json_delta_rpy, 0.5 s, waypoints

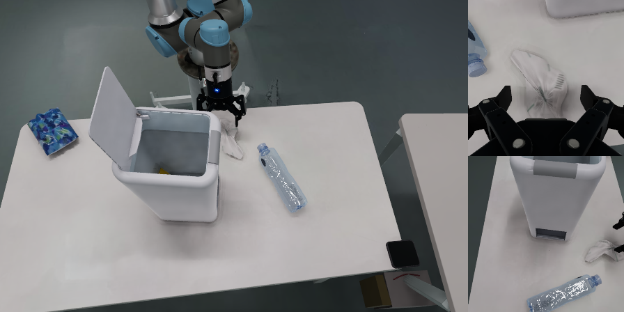R 329 210 80, 36 23 -91, 29 -95 -12, 88. Camera 848 454 1000, -42 -16 -89, -39 92 1

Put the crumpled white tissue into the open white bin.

{"arm": {"position": {"x": 3.9, "y": -8.5, "z": -4.7}, "rotation": {"roll": 9.9, "pitch": -1.2, "yaw": 3.5}}}
